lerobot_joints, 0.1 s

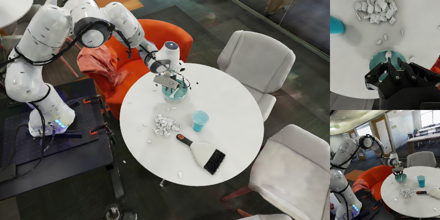R joints -3 46 5 -106 -7 152 -39, 628 33 101, 1 0 -100, -70 71 -1, 30. Camera 296 -700 1062, 22 52 -83, 93 -36 2
{"j1.pos": -2.6, "j2.pos": 45.8, "j3.pos": 5.2, "j4.pos": -105.8, "j5.pos": -6.8, "j6.pos": 151.9, "j7.pos": -38.9, "grip.pos": 34}

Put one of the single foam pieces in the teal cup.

{"j1.pos": -8.4, "j2.pos": 34.7, "j3.pos": 7.5, "j4.pos": -125.0, "j5.pos": -10.2, "j6.pos": 159.0, "j7.pos": -49.5, "grip.pos": 34}
